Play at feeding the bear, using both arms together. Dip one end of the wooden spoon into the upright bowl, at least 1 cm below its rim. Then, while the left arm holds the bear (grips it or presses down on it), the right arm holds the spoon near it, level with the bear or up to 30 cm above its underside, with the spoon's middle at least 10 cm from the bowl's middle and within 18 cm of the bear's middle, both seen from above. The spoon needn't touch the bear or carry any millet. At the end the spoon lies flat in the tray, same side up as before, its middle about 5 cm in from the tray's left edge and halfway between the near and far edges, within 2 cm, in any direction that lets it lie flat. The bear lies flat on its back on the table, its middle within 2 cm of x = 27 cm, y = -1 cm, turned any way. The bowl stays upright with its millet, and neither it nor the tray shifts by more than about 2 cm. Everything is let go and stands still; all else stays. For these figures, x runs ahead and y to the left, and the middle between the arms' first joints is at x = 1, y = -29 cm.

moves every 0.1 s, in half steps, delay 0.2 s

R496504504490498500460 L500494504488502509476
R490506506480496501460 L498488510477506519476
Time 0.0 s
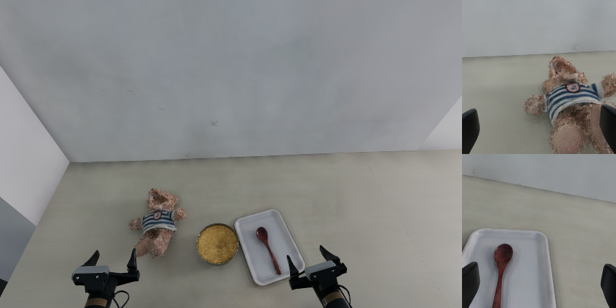C548 R557691322480533592597492524100 L417687321491523597600502509100

R486506509472496501460 L497480516469510526487
R483502513472496501471 L497474520466512530500
R483506515470496499485 L497478522464514532500
R481508517470496497500 L497480526464516530500
R479510519470496497500 L497484530464518530500
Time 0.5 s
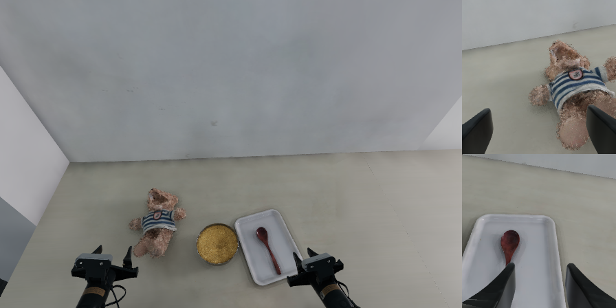C548 R555694323478548585596497527039 L416685323491539592599515503077

R477514519470496497500 L496488532465520528500
R475518521470496497500 L494492534465522526500
R473522521470498495500 L496494536463522522500
R473526523470498493500 L498496540465522522500
R473528523470498493500 L500500542465522520500
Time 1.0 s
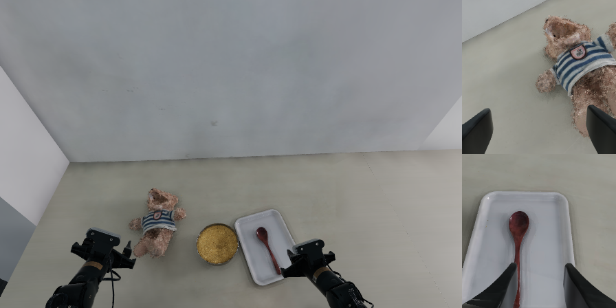C548 R551698327477566571596501529037 L415683329492560580592535484077

R473534523470496491500 L496506544465524520500
R471538521470496491500 L496508544463526520500
R469544519470498491500 L496512544463528520500
R469548519471498489500 L494516546465528518500
R469554519473498487500 L494522546465530516500
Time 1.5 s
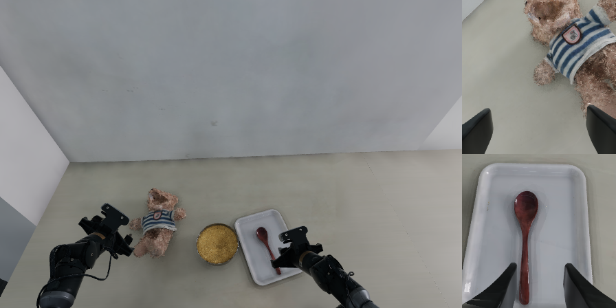C548 R545705331481582555595502531037 L414684337494577563583540460077

R471558517473498487500 L494526546463532516500
R479538511482498491500 L494530546463532514500
R488516507492498496500 L494534544465532512500
R494502506 L494540542465532510500
R496498506 L494544542466532508500
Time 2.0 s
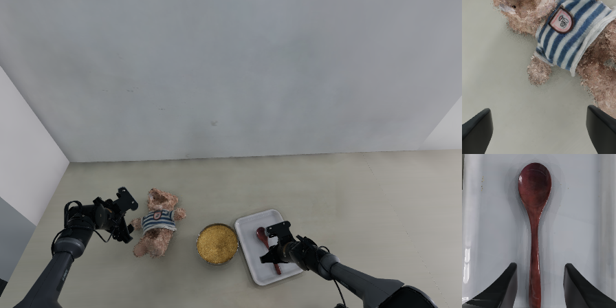C548 R540716333487592537595501530037 L413690346496591542567533434077

R496498504 L492544538466530506500
R496498504 L492540532470528505500
L495534524474524505500
L495530516480520503500
L495524512484516501500
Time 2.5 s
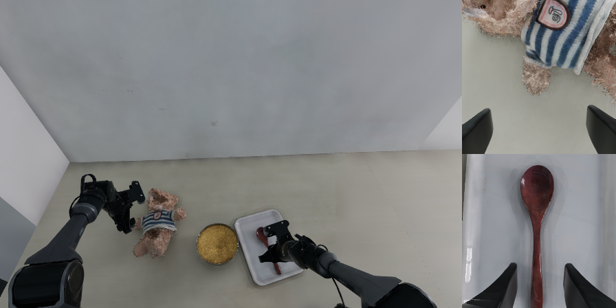C548 R540716333487592537595501531037 L411699354498598521551519416077

L496520510486512501500
L498516510488512501500
L498516506488510501500
L498514506490510502500
L496514506490510500500
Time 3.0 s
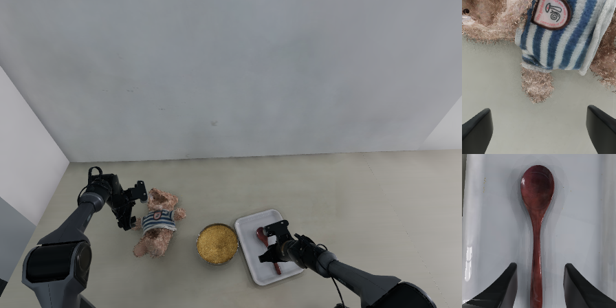C548 R540716333488592537595500531037 L411704357499599512542511410077

L496510504492508500500
L498506502494506500500
hold
hold
hold
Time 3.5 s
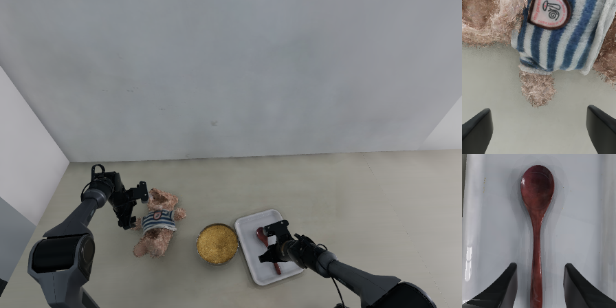C548 R540716333488592537595500531037 L411706358500600508538508408077

hold
hold
hold
hold
hold
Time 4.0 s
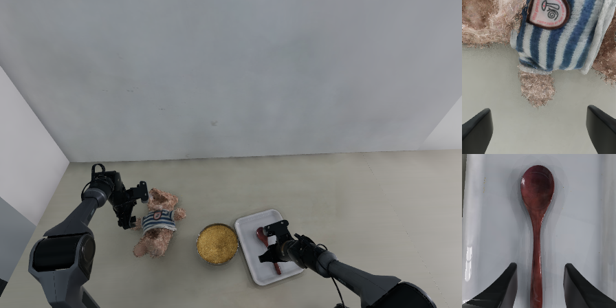C548 R540716333488592537595500531037 L411706358500600507537507407077

hold
R500530500492500498500 L498526502
R498560498486498493500 L498552504
R498552500488498495500 L498550502
R496550502490498498500 L500554502500498500500
R496548504490500500500 L500550504
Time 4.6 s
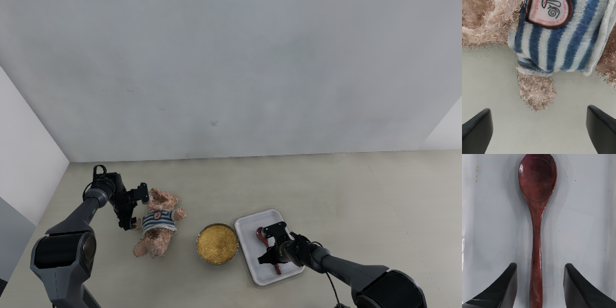C548 R540722333490595531595499532037 L410710358500600506537506407077

R496550504490500500500 L500550504
R496534506 L500538502
R498516506 L500534500
R498504506 L500532500
R500500506 L500532500
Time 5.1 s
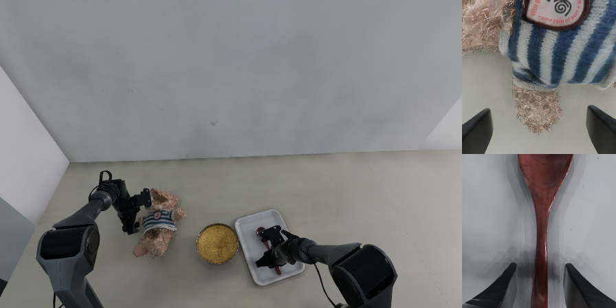C548 R539732332492597524594499534037 L410719358500600506537505407077

R500500504 L500528500
R500500504 L500524498
R500498504 L500524498
L500524498
L500522498
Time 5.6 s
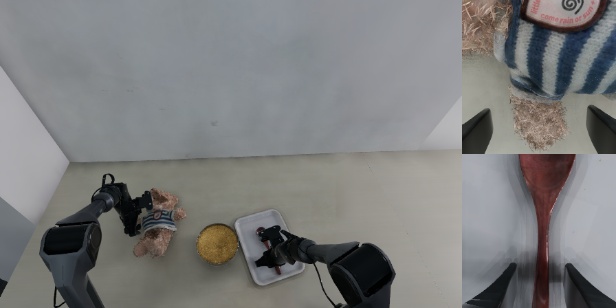C548 R539732332492597524594500534037 L410723359500600506537506407077

L500516498
L500510498
L500508496
L500506496
L500506496
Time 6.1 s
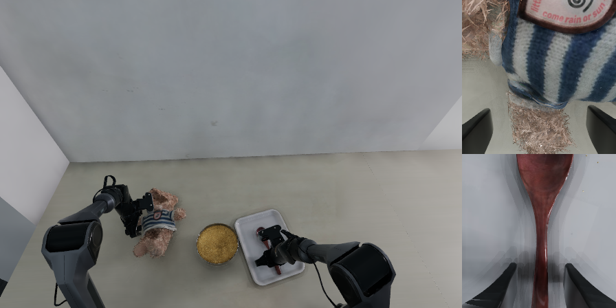C548 R539732333491597525594500533037 L410726359500600506537506407077

L500504498
hold
hold
hold
R500500500500500500471 L500500500500498500460
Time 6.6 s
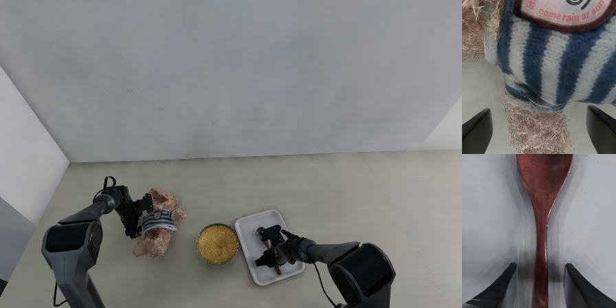C548 R539732333491597525594500533037 L410726359500600506537506407077

R502500500500500500471 L500500500500498500460
R500500500500500500486 L500500500500498500460
L500500500500498500479
L500500500500498500490
L500500498500498500492
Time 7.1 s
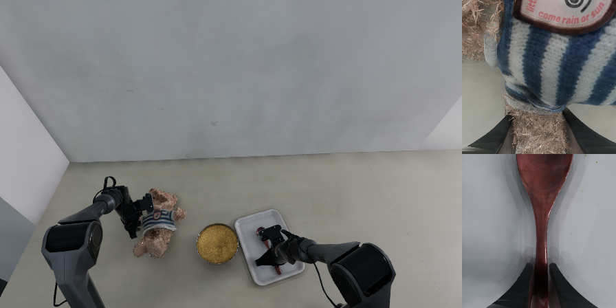C548 R539732333491597525595500533011 L410726359500600506538506408032

L500500498500500500492
L500500498500500500492
R488474495500508502500 L498480492506502502490
R476448493500518506500 L497460486514502503490
R461432486498522510500 L493454472514504503490
R449430483495520512500 L488452467516502503490
R457446484496516508500 L489464475512502501490
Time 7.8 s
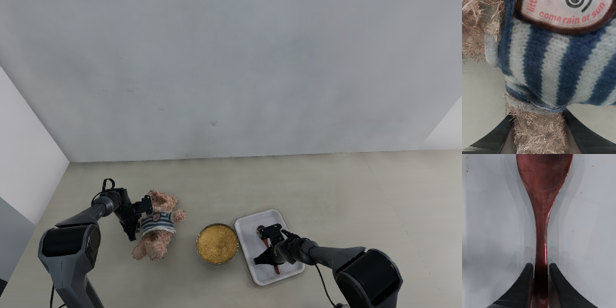C548 R537727332491596525596502528011 L410725356499600508538508408031

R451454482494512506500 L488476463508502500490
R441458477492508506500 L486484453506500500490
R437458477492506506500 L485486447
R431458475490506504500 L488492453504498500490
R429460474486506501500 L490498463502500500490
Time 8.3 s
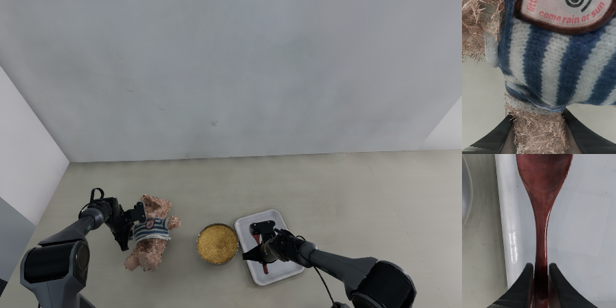C548 R526717329488596523598508519011 L407720346498599511539511409031

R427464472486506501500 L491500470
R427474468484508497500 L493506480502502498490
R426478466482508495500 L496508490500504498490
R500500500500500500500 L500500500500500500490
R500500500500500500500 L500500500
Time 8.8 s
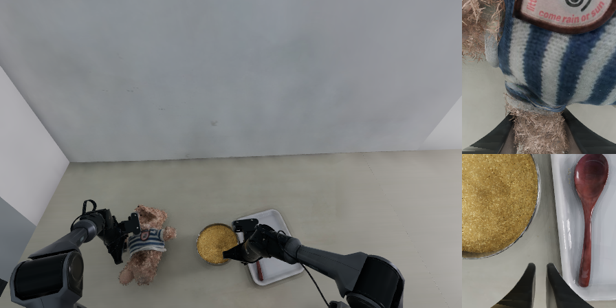C548 R510709325486598517598512515008 L404722336498600509541509409031

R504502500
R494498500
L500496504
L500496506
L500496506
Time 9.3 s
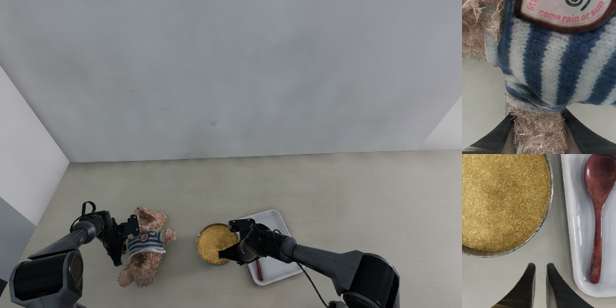C548 R508708324485598516598513514008 L404723335498600508541508409031

R524510505510500493519 L500512504498506498490
R545516514519502487519 L500526502496510498490
R543516514517502489510 L500524502496510498490
R543514514520500491500 L502514502
R539512512520498495500 L502506502
R537512512520498495500 L504504500
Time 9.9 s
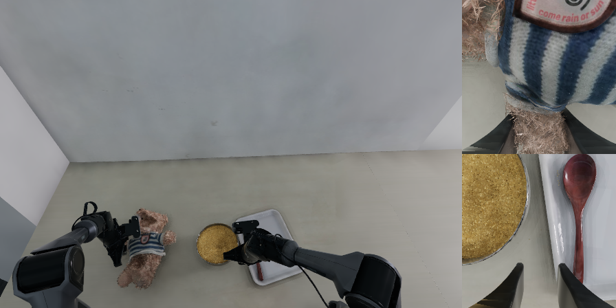C548 R514711326491597523599506513026 L404726336498600507537507408031

R530508509516498497500 L504504500
R524506507514496499500 L502504500
R520506505512494499500 L502504500
R518506503512494499500
R518506501512494499500
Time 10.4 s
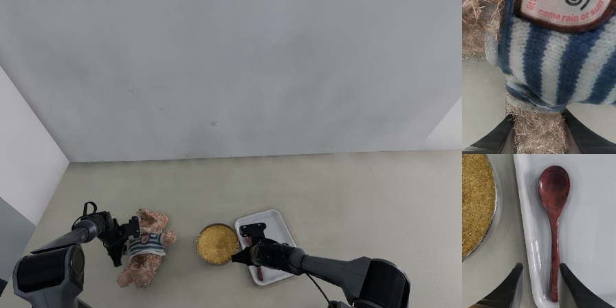C548 R520713328494594534599501514027 L404726336499600507537507407030

R518506501510496498500
R518506501510496498500
R514504501508496500500
R510502500506496500500
R506500498
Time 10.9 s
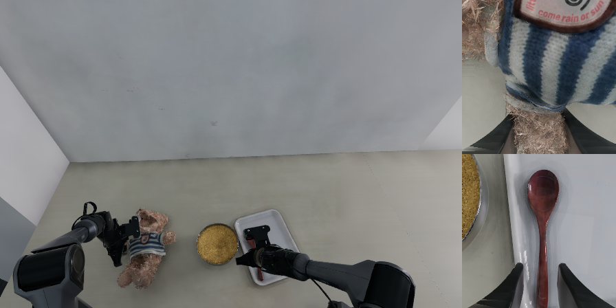C548 R524714328495592540599499516027 L404726336499600507537507407030

hold
hold
hold
hold
hold
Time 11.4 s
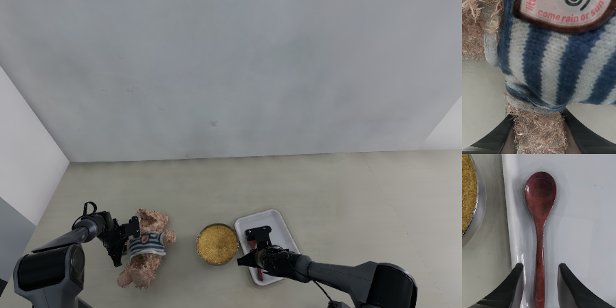C548 R525714329494591541599499517027 L404726336499600507537507407030

hold
hold
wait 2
R500530500494498498500
R500554498490498498500
R502564498486498495500
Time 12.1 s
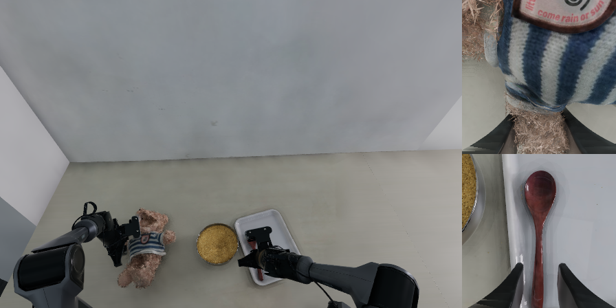C548 R525714328494591541598499518027 L404726336499600507537507407030

R504546500490500496500
R504538502492502498500
R504538500492502498500
R506538500490502498500
R506534500492502498500
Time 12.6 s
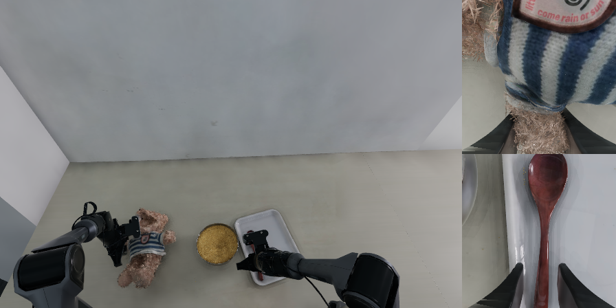C548 R524723328494593536598499520027 L404726336499600507537507407030

R506530500492502498500
R506526498494504498500
R506524500494502498500
R506524500494504498500
R508524500494502498500
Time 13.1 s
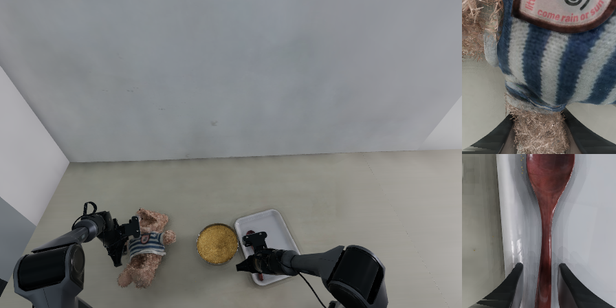C548 R524729327495595532598499520027 L404726336499600507537507407030

R506518500
R506512500
R506508500
R506508500
R508508500
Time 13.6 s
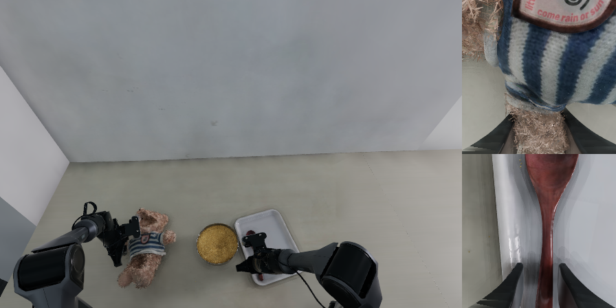C548 R524731327495595530598499520027 L404726336499600507537507407030

R508508500
R506506500
R504504498
R502504498
hold
hold
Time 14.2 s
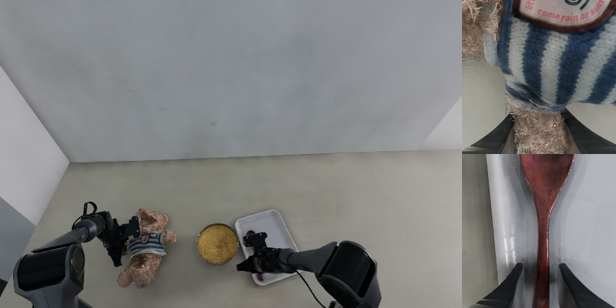C548 R525732328495595529598499519027 L404726336499600507537507407030

R500500498498500500480
R500500498498500500480
R500496500500500500492
R500496500500502500495
R500496500500502500495
R500496500
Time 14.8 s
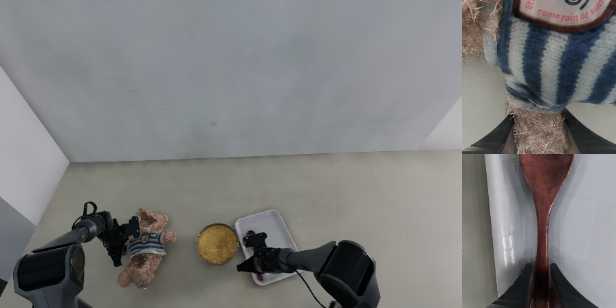C548 R525732327496596529598498520012 L404726336499600507537507407030

R500496500
R500496500
R498496502
R498496502
R498496502
R500496502
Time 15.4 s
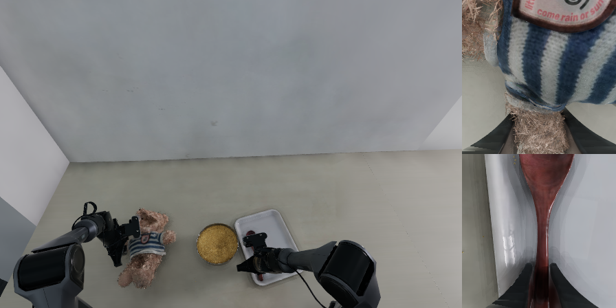C548 R525732327496596528598499519012 L404726336499600507537507407030

R500498504
hold
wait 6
R490466500504498500490
R484434495504494500490
R474412491500494504490
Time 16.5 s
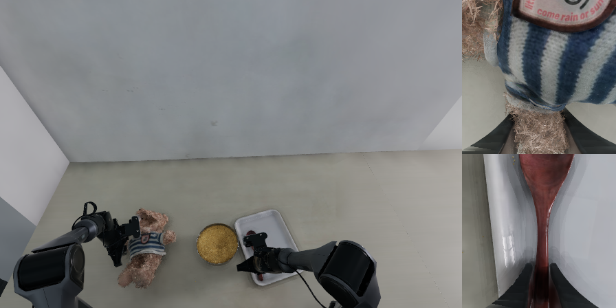C548 R525732327496596529598499518012 L404726336499600507537507407030

R467406482496492506490
R451410476488488509490
R439414469482484509490
R424426464473478511490
R414436460467474510490
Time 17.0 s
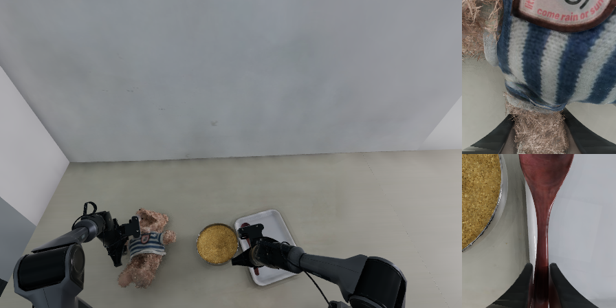C548 R518714326491596527597502522012 L404726336499600507537507407030

R430460465472476507490
R451484470476482503490
R469498476482486501490
R475500483488490501490
R479500489490492502490
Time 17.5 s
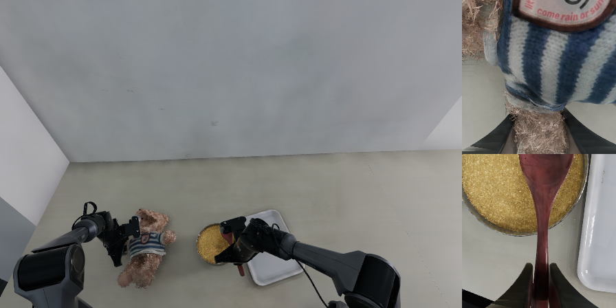C548 R504702321483598509593513534012 L404726336499600507537507407030

R478500491492494502490
R480500491492492502490
R481500489492494502490
R484500491492494502490
R488502493494496500490
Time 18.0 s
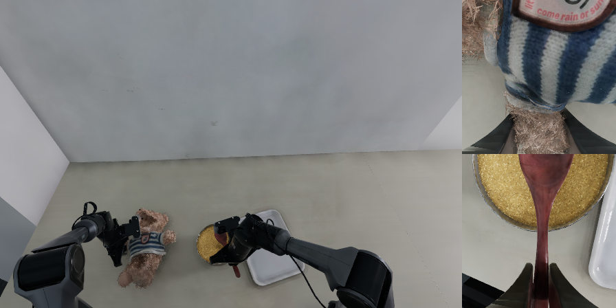C548 R501701319482598502591516538012 L404726336499600507537507407030

R492504496
R496504498
R496504498
R496504498
R496504498
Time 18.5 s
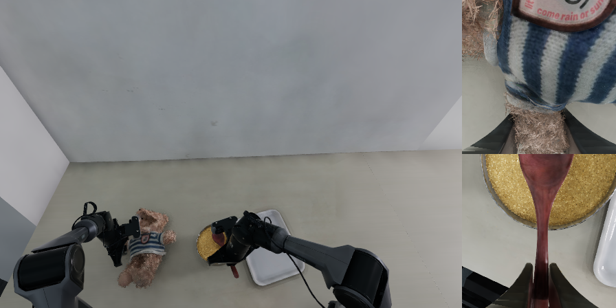C548 R500701318482598499591517539012 L404726336499600507537507407030

hold
hold
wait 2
R500516496486500493490
R502534492473500487490
R502540498465500482490
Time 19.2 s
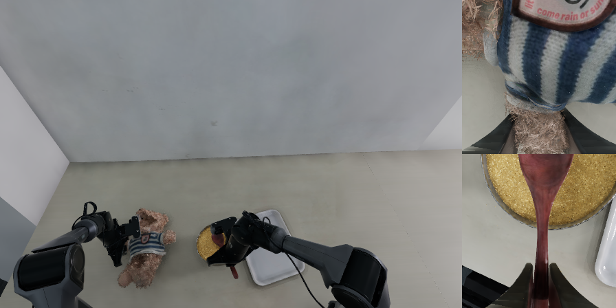C548 R499702318482598498590517539012 L404726336499600507537507407030

R504536506465502482490
R502524510475502487490
R502516510484502493490
R504510506494502498490
R504506506
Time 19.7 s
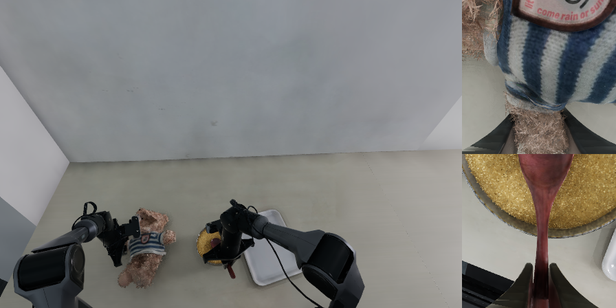C548 R497709318491597479592516536012 L404726336499600507537507407030

R506506504502502500490
R504508506504502500490
R504510506506502502490
R506510506506502502490
R510506502516502505490
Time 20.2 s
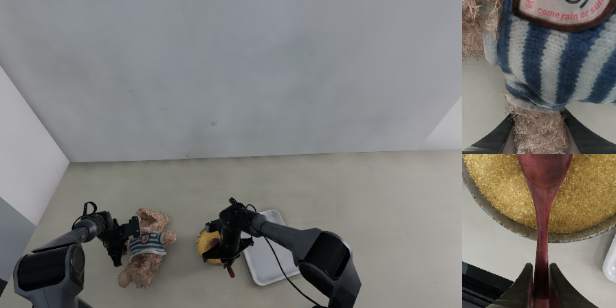C548 R497710319491597478592517536012 L404726336499600507537507407030

R512498497524500509490
R498472502531496512490
R482446509535490514490
R459440518535482512490
R443446525532476508490
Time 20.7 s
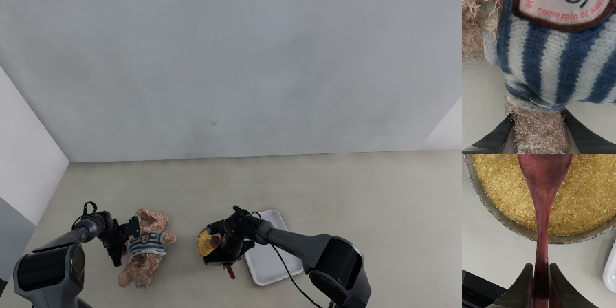C548 R496708319485598490590518540012 L404726336499600507537507407030

R453464524524482505490
R449480524518480501490
R441494523516476497490
R437496523516474495490
R433498525518474495490
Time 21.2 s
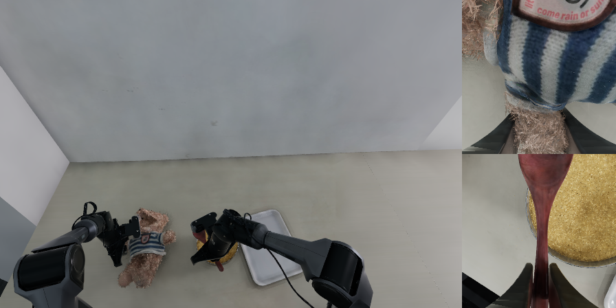C548 R485700323480598504582514555012 L404726336499600507537507407030

R435498525518474495490
R437500525516476495490
R461500518512482497490
R469500515510486496490
R471500515510488496490
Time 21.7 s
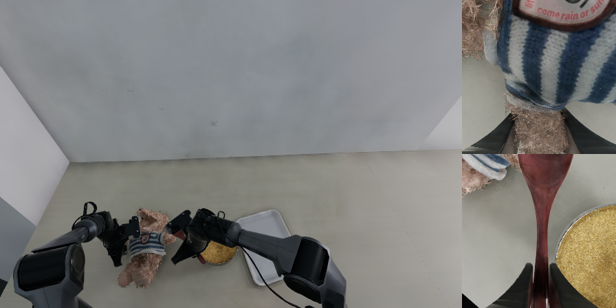C548 R470700327480597510571507570012 L404726336499600507537507407030

R471500515510490496490
R475500513510490496490
R481500513508492498490
R485500511508494498490
R487498511508494498490
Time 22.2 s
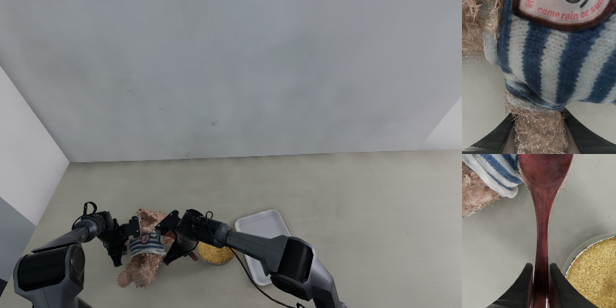C548 R463701329480597514566503575012 L404726336499600507537507407030

R487498511508494498490
R488498509506494498490
R490498509506496498490
R496498508
R502498506
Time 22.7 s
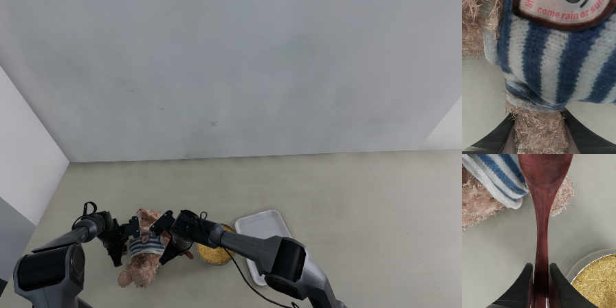C548 R459702330480597516563501578012 L404726336499600507537507407030

R504496506
R504496506
R504496506
R504496504
R502496502
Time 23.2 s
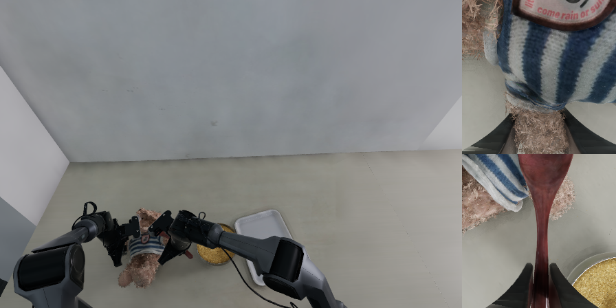C548 R459702330480597517562499579012 L404726336499600507537507407030

hold
hold
hold
R530496503502506500490 L500500500500500500540
R560494505502512502490 L500500500500500500540
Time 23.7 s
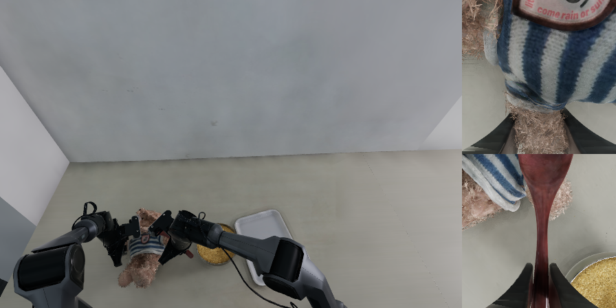C548 R459702331481597517562498579012 L404726336499600507537507407030

R576494508504514502490 L500500500500500500529
R582498512504518504490 L500482500500500500510
R585502516504520504490 L500466500
R583506516504520504490 L500454500
R583510514504520506490 L500442498
